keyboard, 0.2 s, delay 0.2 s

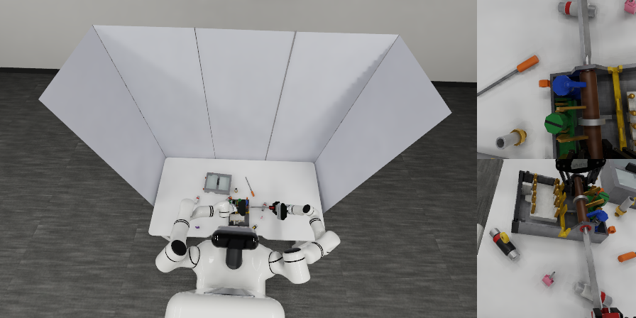R 246 1420 438, -50 81 31, 4 -34 94, 15. L -6 1450 454, 17 92 36, -2 37 -93, 21. Camera 1504, 1 87 50, 100 -1 0

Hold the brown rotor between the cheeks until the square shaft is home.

R> a9 x15 L> x12
